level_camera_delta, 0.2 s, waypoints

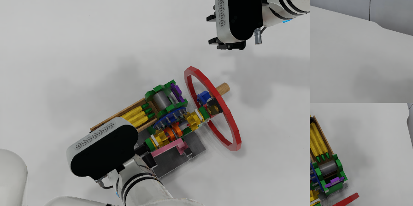R 102 713 326, -39 91 16, -8 -21 97, 31. L -93 788 164, -38 74 55, 83 1 56, 16. Camera 935, 0 96 27, 100 0 0

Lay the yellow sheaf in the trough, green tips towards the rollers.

R500500500500500500501 L502503501500500500484
